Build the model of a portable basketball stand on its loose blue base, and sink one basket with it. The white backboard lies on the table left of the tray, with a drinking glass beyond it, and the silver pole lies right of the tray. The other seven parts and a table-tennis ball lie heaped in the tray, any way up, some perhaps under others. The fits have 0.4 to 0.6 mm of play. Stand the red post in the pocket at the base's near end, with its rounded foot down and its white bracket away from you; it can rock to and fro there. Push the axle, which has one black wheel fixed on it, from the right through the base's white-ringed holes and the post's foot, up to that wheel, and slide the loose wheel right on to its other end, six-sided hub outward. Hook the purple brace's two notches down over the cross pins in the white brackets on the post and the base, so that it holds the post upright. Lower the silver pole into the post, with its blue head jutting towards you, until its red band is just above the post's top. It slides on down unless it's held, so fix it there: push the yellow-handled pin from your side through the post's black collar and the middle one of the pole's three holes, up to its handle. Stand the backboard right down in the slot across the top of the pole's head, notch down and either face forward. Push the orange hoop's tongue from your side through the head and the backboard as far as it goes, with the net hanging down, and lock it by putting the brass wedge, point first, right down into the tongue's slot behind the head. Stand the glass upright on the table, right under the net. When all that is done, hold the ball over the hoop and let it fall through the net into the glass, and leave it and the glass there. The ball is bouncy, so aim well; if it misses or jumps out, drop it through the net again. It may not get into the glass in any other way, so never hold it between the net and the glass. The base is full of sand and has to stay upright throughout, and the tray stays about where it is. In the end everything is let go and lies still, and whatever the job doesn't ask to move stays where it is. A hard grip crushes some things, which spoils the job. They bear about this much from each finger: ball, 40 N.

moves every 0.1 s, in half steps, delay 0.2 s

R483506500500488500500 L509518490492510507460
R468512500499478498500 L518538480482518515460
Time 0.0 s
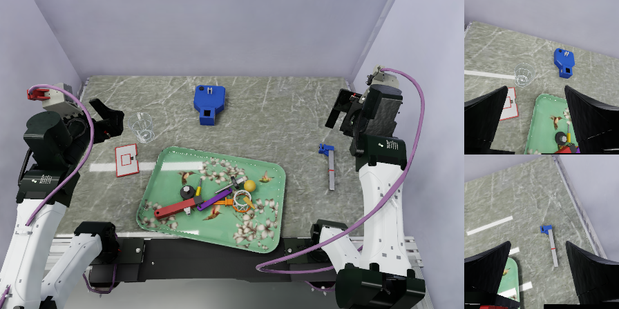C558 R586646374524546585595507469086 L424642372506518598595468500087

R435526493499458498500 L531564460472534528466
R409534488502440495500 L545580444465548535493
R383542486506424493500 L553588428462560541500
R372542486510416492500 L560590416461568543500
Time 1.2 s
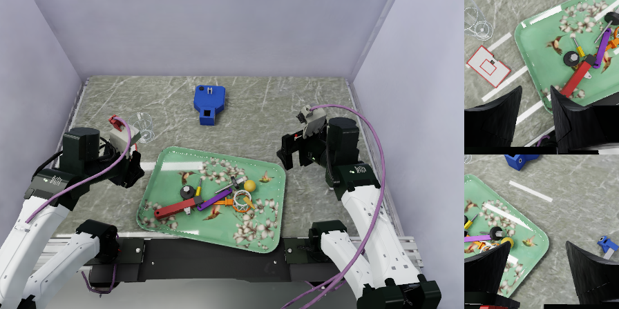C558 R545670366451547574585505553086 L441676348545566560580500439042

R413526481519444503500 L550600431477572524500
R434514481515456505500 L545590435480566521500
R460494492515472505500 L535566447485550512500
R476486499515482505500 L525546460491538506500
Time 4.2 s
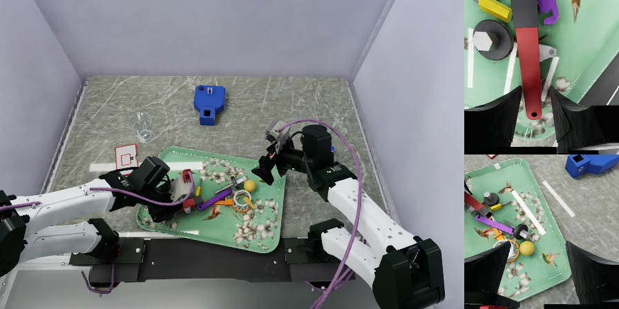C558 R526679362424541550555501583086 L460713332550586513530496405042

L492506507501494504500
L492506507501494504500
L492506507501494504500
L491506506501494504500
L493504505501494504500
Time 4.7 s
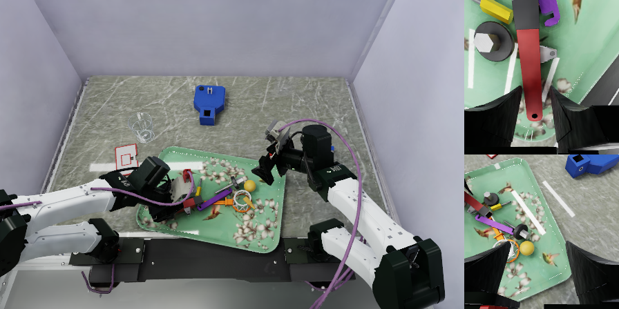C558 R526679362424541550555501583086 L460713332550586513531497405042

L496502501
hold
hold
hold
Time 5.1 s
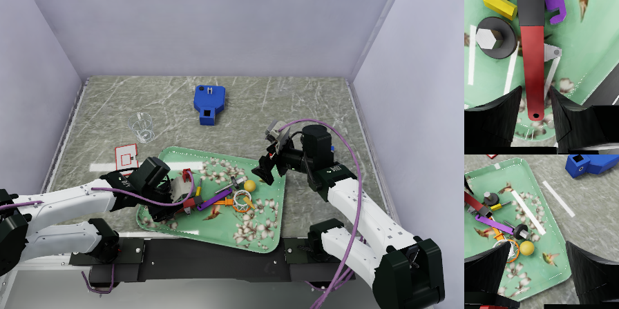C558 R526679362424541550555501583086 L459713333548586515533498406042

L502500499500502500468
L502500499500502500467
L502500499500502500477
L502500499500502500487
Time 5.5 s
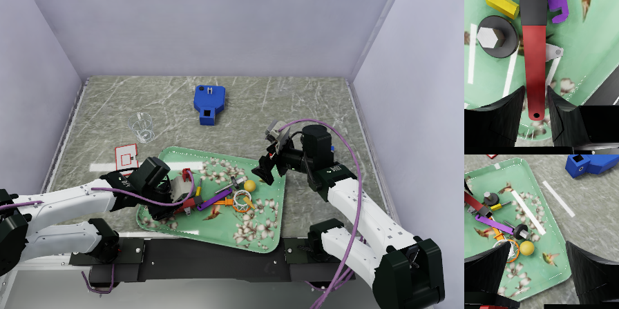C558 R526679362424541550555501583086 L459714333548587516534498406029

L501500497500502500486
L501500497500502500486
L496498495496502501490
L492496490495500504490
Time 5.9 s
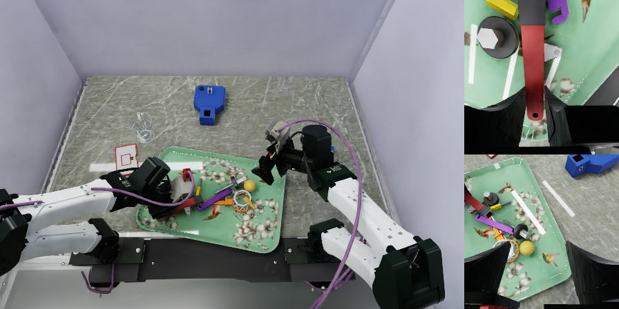C558 R526679362424541550555501583086 L459714333548587516534498406024

L489480487493500505490
L486466486491500506490
L489442489493500505490
L500424500498500501490
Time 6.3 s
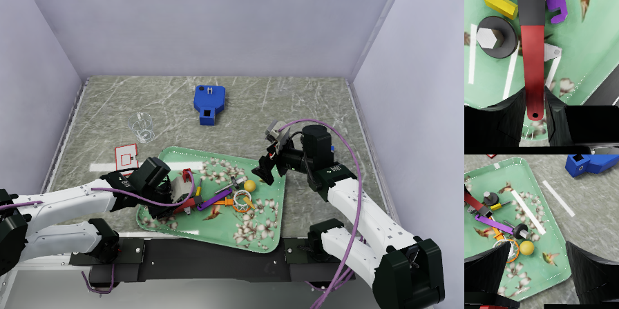C558 R526679362424541550555501583086 L458713332547587515534498406024

L510420509504502494490
L514430514505500491490
L507454508504500494490
L506468504
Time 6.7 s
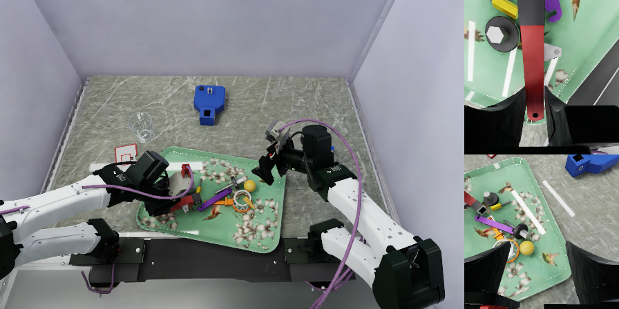C558 R526679362424541550555501583086 L458705332546588514534497406024

L506474504
L507474508
L508474510504500494490
L511472511504500494490
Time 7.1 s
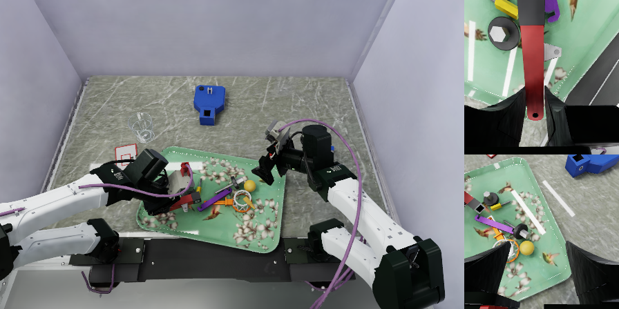C558 R526679362424541550555501583086 L458704332545588514534497406024

L510476509504500494490
L507484506
L502494499
hold
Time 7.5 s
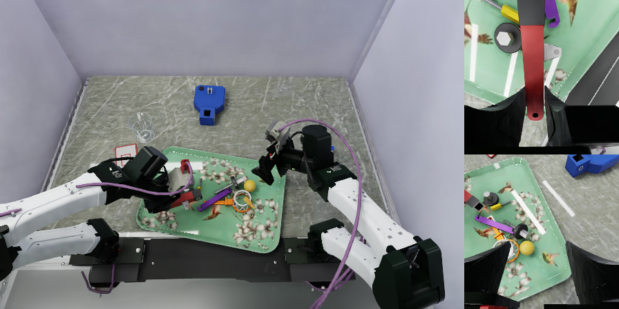C558 R526679362424541550555501583086 L459701333548586516534499406024

hold
hold
hold
hold
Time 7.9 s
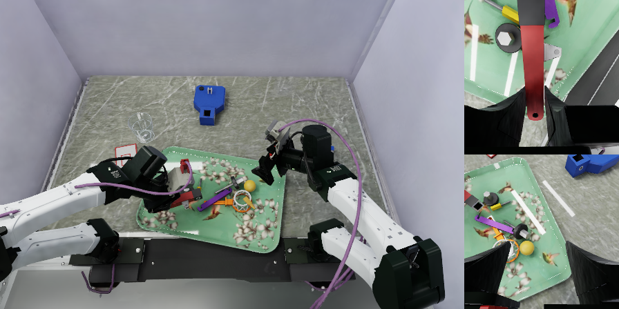C558 R526679362424541550555501583086 L459701333547587515534498406024

L491492504509504507490
L479484506519506516490
R499502496484504504474 L474454515541514523490
R497506493471508509474 L470428522560520528490
R494504496446518515481 L481402533580524524490
R490502497428524520500 L490390545593526519490
R489494504413532524500 L505406556598522515490
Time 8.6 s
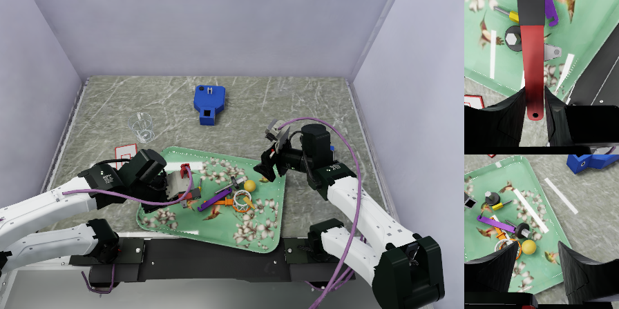C558 R526680361424544549557507582061 L458693333545585526524516404024

R487494505405536527500 L517420566599516511490
R487494505399542527500 L532452576592508511490
R486492503397544528500 L543480576587502509490
R484490504394548526500 L539508573578496512490
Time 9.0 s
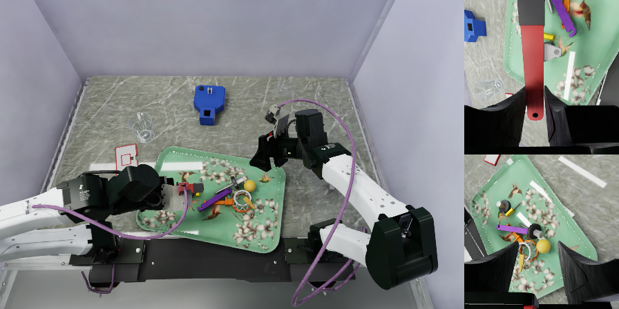C558 R524680364427555541566540564060 L462679336552569550507555417024

R484488504396550526500 L540514568572494513490
R484488504395552524500 L539500566568492510490
R484486504395554522500 L540488564565492507490
R484486504394556520500 L545474564562490504490
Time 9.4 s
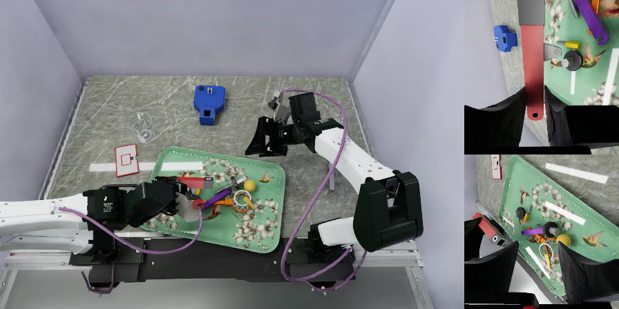C558 R521679368430565530571566522060 L468683344549556567495578438024

R485482506395558518500 L547464565559488503490
R486482503394558516500 L554454571557486503490
R486482503395560511500 L557448574555484502490
R488482503394562509500 L563442589555480502490
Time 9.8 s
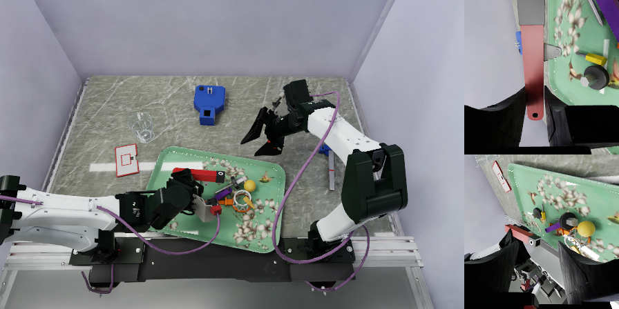C558 R518678372433572515565568466060 L478685352546541579485591461024

R488484503393564506500 L575430597555478498490
R490484502394564503500 L576438599550478495490
R491486504395566500500 L563456594544476498490
R493488505403560499500 L535474572533478498490
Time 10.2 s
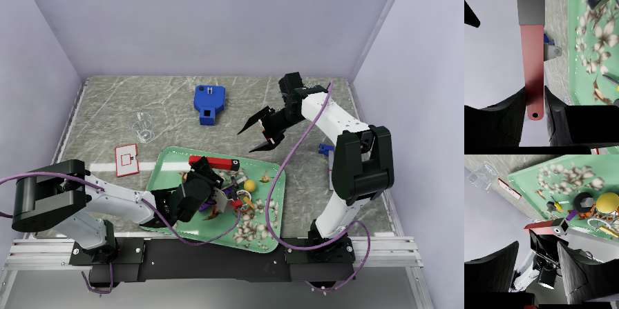C558 R516677375434575503551548429060 L489684363541531586478595477024

R493490505413554498500 L517486555525480499490
R497490503433540498500 L497482531517484495490
R498492501449530501500 L489478517512486493490
R502492493465520503500 L484476508510488492490
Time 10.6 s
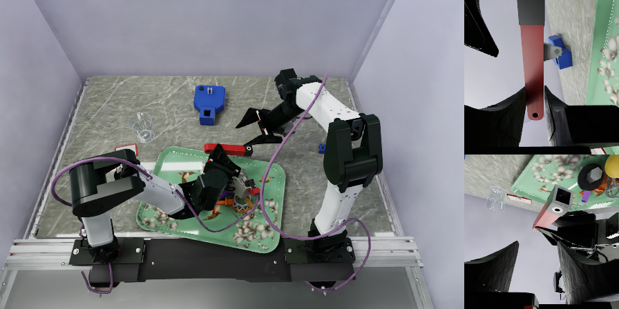C558 R514676379436576492530515406060 L498685374536521591475596488024

R502492488474514504500 L481480507508488493490
R504492488480508504500 L481482507508488493490
R504492488483506505500 L481484507508488493490
R504492488485506506500 L483488507506488493490
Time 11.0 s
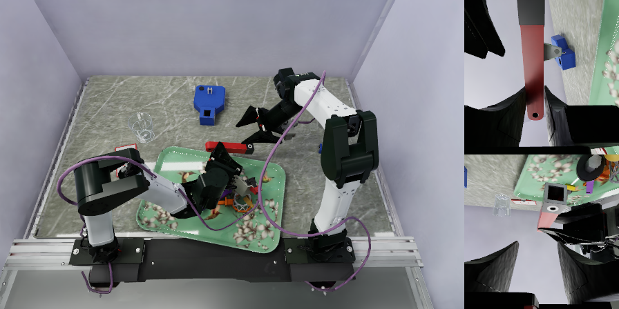C558 R514676380436576489522504403060 L499684375535519592476597490024

R502492488485504506500 L487494505503492497490
R503494490487504505500 L492500501
R503496492491502504500 L497506499
R503498497494502502500 L500506500
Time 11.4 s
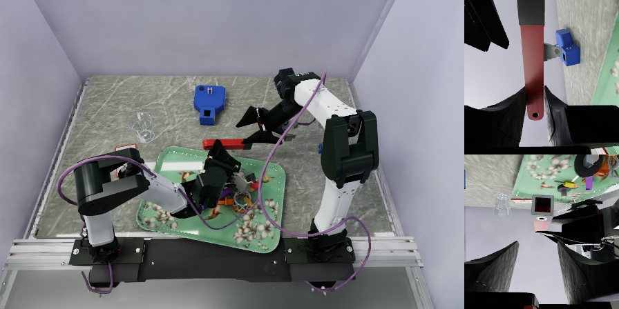C558 R514676379435575487521500402060 L497681376531514594480598492024

L502506499
L502506499
L502506499
L502506499
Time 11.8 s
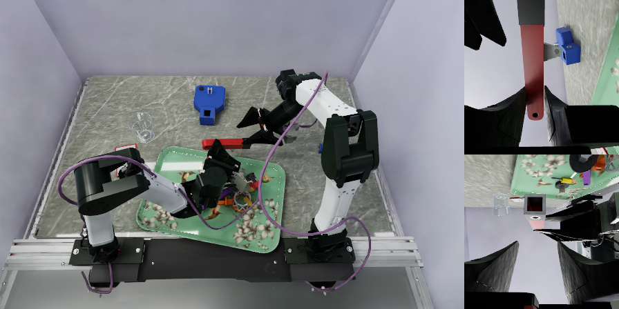C558 R514675378434574485520497402060 L496681376530514594480598492024

L502504499
L502504499
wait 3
R494508507
R487514511504502500500
R476526510504504500500
R466536507507504502500
R462546496502502499500
R457552483
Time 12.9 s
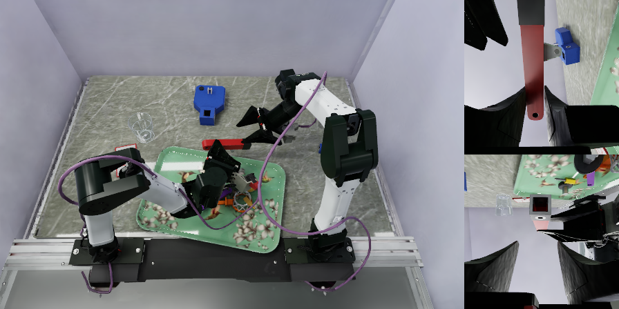C558 R513676380434574487517498402060 L496681376530515594479597491024

R464542484
R472540483499498498500
R481528490
R486522491
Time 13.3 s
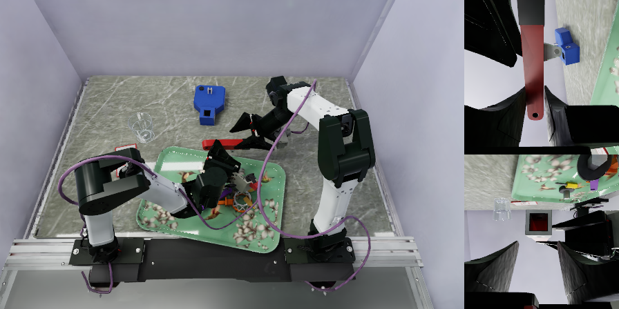C558 R508682378434573486517497402060 L496682376530515594479597491024

R491520488
R493520488
R495520487
R496518489
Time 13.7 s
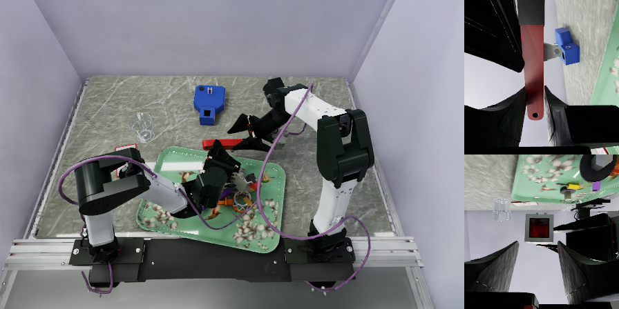C558 R507683378433573486517497402060 L496682376530515594479597491024

R495518487
R496514489
R498510494
R502504499
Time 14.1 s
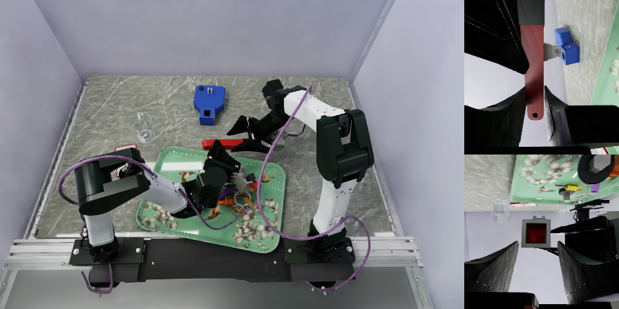C558 R506684377433573485518496402060 L496682376530515594479597491024

R503502501
R503502501
hold
hold
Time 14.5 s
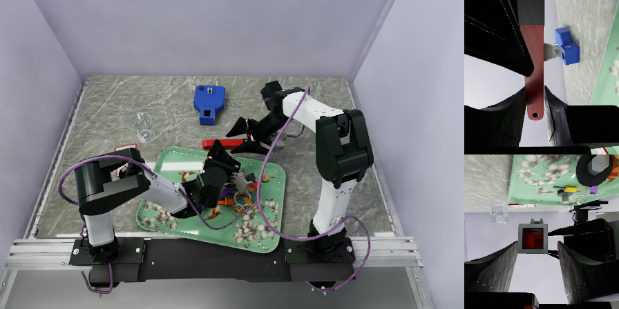C558 R506685377434573485518496402060 L496682376530515594479597491024

hold
hold
R502498499498500501460
R502498499498500501460
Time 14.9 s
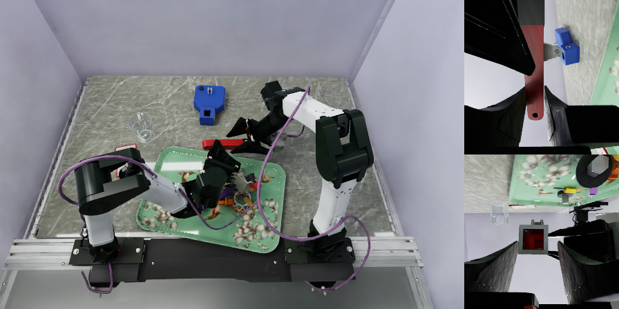C558 R506686377434574485518497402060 L496682376530515594479597491024

R500498500498500501461
R501498502500500500486
R501498502500500500486
R501498502500500500487
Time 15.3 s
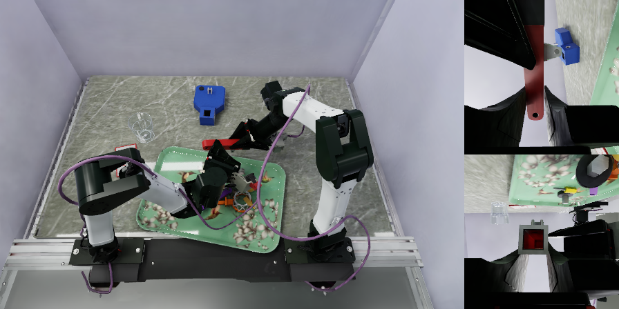C558 R506686377434574485518497402024 L496682376530515594479597491024

hold
hold
hold
hold
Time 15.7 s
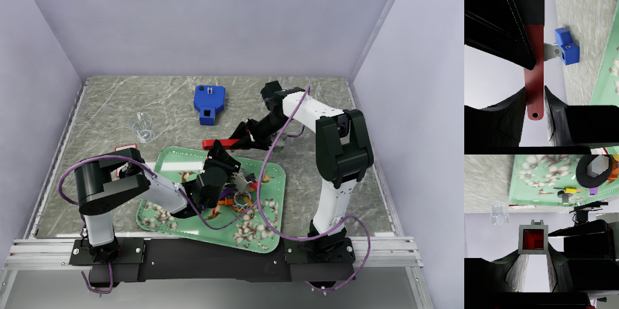C558 R506686377434574485518497402024 L496682376530515594479597491024

L499500498500500500514
L500500500500500500514
L499500498500500500513
hold
hold
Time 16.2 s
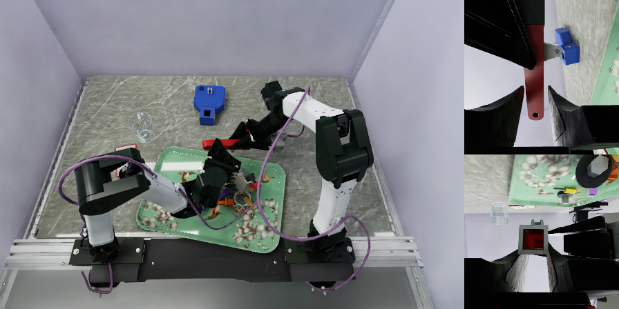C558 R506686377435574485518496402024 L496682376530515594479597491036

R499496503
R499496503
R499496503 L495500493
R498496501 L490498487500498500500
L484496470
L481490456501496497500
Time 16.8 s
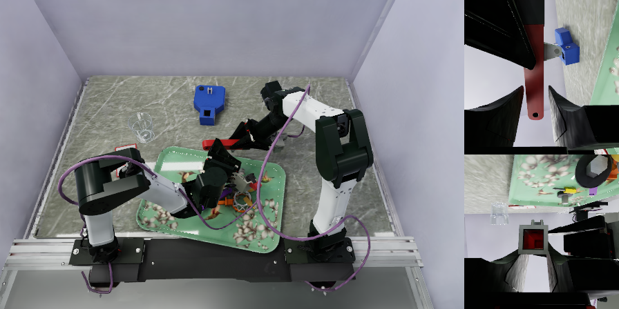C558 R506686377435574485518496402024 L496682375530515594479597491037

L480482443
L480480439
L483482451501498497500
L484486464
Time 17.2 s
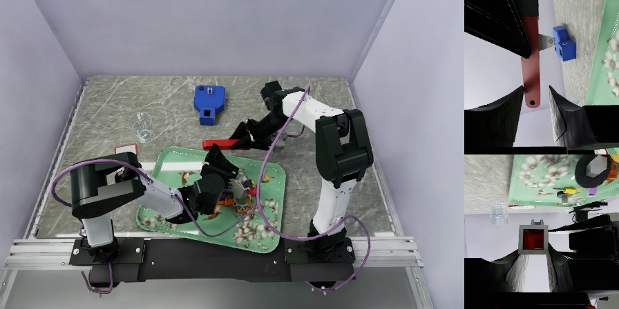C558 R506686377435574485518496402024 L494682370531515594479597491037

L486492480
L489496489
L491498493
L491498493
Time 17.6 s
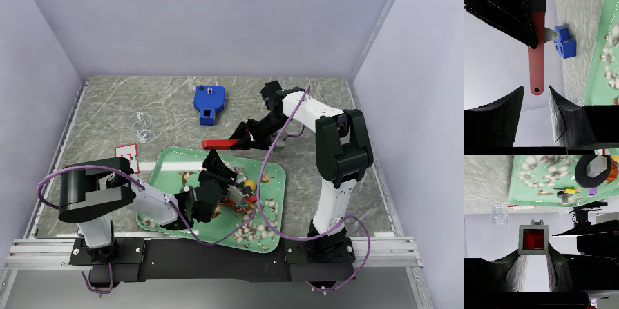C558 R506686377435574485518496402024 L493680365532514594481598492037

L493498494
L493498494
L495498493
L496498495
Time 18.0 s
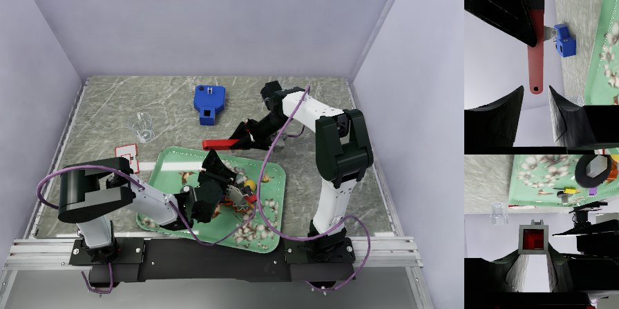C558 R506686377435574485518496402024 L493680365531514594480598491037

hold
hold
hold
hold
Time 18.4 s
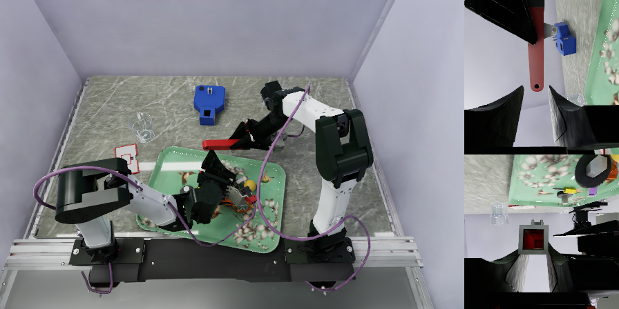C558 R506686377435574485518496402024 L492680364530515594480598491037

hold
R500504506510494494490
R501508514521486487490
R497510531542474475490
R493514542559462464490
R486516553570454455490
R487520561576450448490
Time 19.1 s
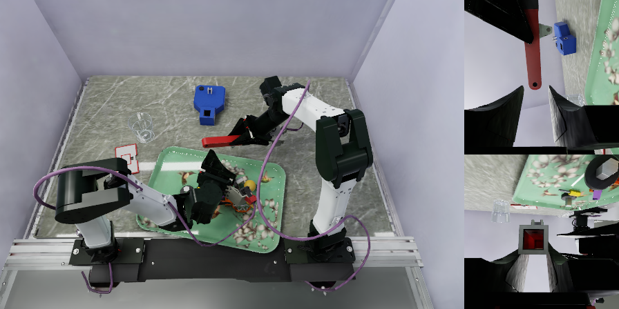C558 R505683380438578491523507403024 L492680364530515594480598491037

R491518575581448443490 L501508513495508510500
R492514583583450437490 L503514525491516521500
R492506594584452435490 L484520552481522533500
R492502600587454431490 L466522578472526543500
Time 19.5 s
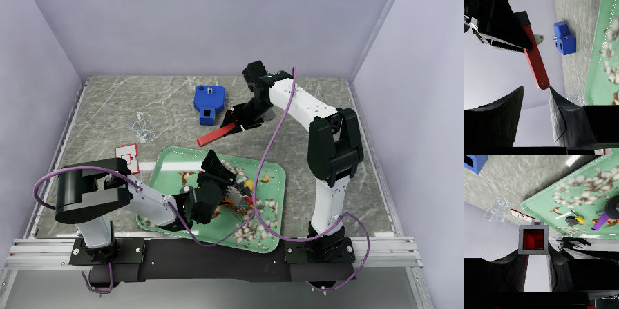C558 R500681389453588509549534420024 L492680364531516594478597491037

R492496611589456431490 L432524589463528547500
R490492622590460428490 L415532585454532546500
R487484632593466425490 L400542557442536538500
R483478638595470424490 L395552533431538532500
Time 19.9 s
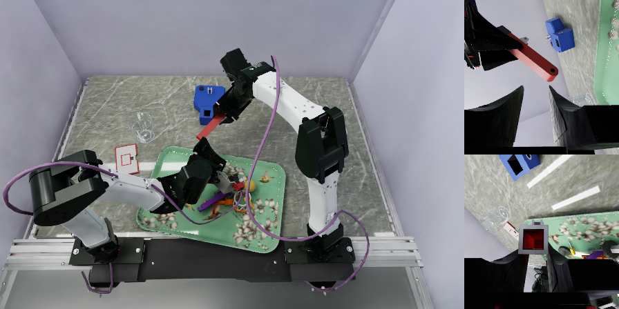C558 R495679400470589534575544451024 L483680377532530590466592482037

R480470635595478420490 L398548497422540514500
R478462631595486420490 L405538473415540497500
R477466616585494428490 L428506453414536472500
R476470598575500438490 L447480441413532453500
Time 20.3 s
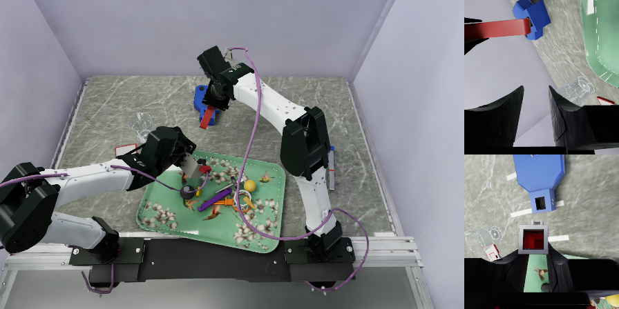C558 R489677415486577563594531484024 L461683386532557576455580459037

R485486572555506455490 L481448456415526437500
R493498554541510469490 L504426473419518426500
R506502536529512480490 L533420507422514423500
R512504530523512487490 L547430531424510422500
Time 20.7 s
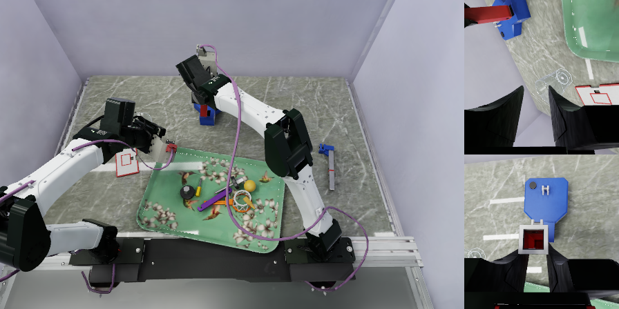C558 R483678424497559581600508498024 L446676385548570552469569435037

R513504523518512491490 L557450557424506427500
R513510516513510490490 L557464574427504430500
R515512511512510491490 L562486585429502433500
R515514511509510490490 L559502591430500437500
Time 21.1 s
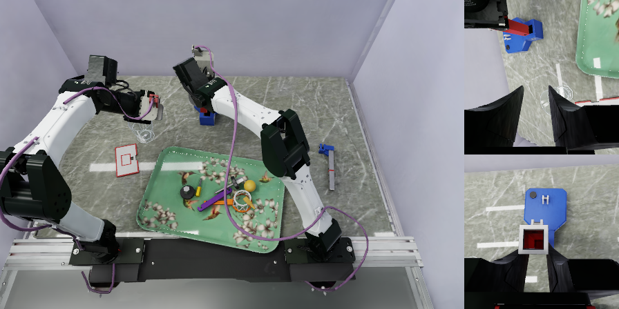C558 R482677427499553585600505498024 L449665396569565532488554417037

R515514511509510490490 L560528588430500442500
R515508511510510492490 L560544588431500445500
R513510510508510493490 L555560573438500451500
R511512506506508493490 L550568562444502455500
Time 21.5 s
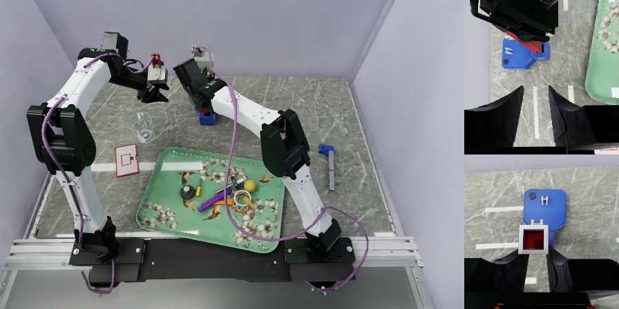C558 R483678428500552585600504498024 L457668415583554517500530405037

R506506504505506496490 L542556535456504464500
L535536523469504469500
L525512503478504476500
L519490493486504480500
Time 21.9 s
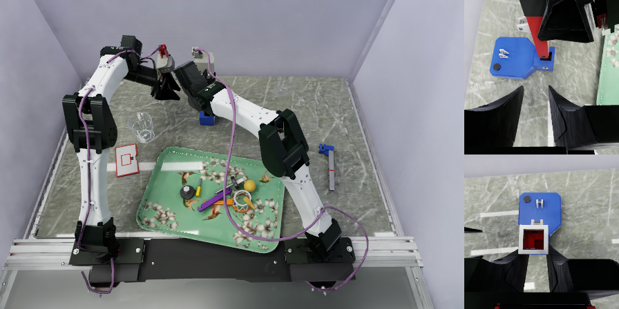C558 R484679429505549587600501494024 L462683428589544507505506400037

L516482492491504482500
L515484490493504483500
L513488490493504483500
R499504498 L513488490494506485500
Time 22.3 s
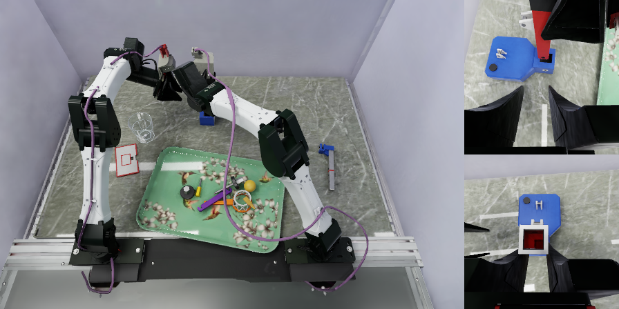C558 R484679429505548587600501494024 L463683429590543506505502400037

L512490491495506487500
L509494494496504489500
L505500496497502493500
L501504497
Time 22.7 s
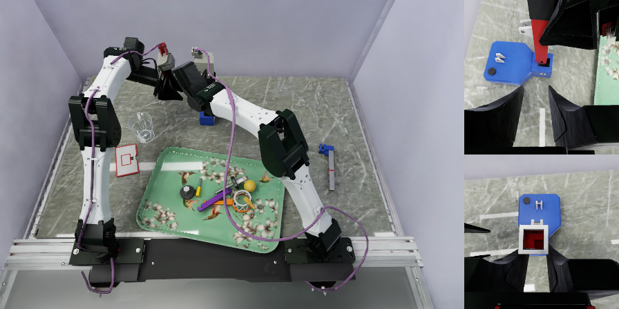C558 R484679429505548587600501494024 L464681428592539504504500400037

L499506498
L497508499
L498508501
L499504503
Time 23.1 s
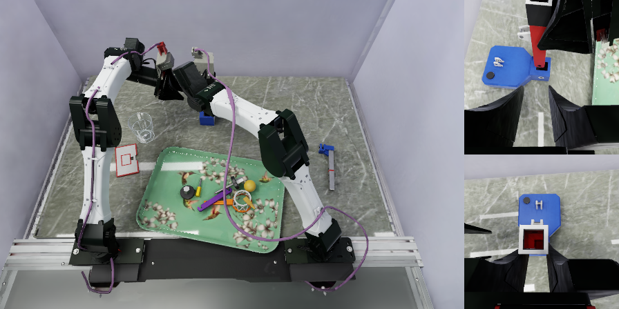C558 R484679429505548587600501494024 L465680427593536503503499400037

hold
hold
hold
hold
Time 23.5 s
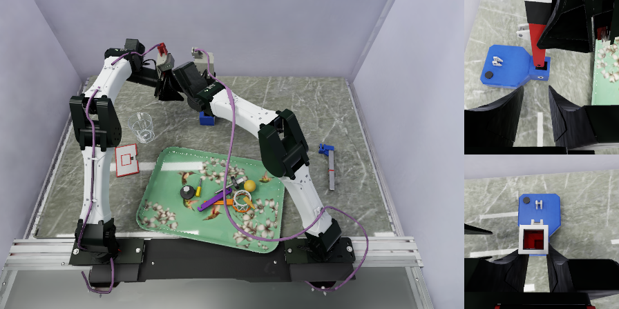C558 R484679429505548587600501494024 L465681427593536503503498400037

hold
R496500495497498499490
R495500493
R495502493
R494502496
